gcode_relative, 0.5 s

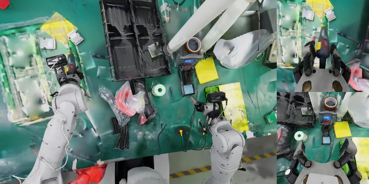R 454 -250 201, 79 11 -60, 16 -99 2, 120. L 560 370 159, 59 17 -79, 29 -96 1, 48. Camera 444 192 965, 2 -16 -99, 0 -99 16

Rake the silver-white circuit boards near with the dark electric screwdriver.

T2 G91 G1 X51.0 Y-27.2 Z7.3 A0.0 B3.5 C3.5 S4.5
